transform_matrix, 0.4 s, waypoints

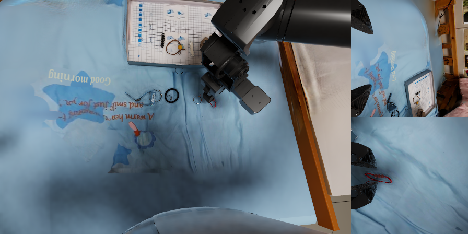R 369 -150 98, 3 -21 -98, -59 79 -19, 27. L 268 431 280, 75 -35 -57, -40 -92 4, 92. Camera 157 41 680, 24 -9 -97, -7 -99 8
right matrix: -0.808 -0.589 0.034 0.369 -0.582 0.786 -0.207 -0.150 0.095 -0.187 -0.978 0.098; gripper: 0.027
left matrix: 0.532 -0.399 0.747 0.268 -0.195 -0.916 -0.351 0.431 0.824 0.041 -0.565 0.280; gripper: 0.092

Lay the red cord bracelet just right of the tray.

right matrix: -0.891 -0.452 0.031 0.373 -0.449 0.870 -0.203 -0.145 0.065 -0.195 -0.979 0.062
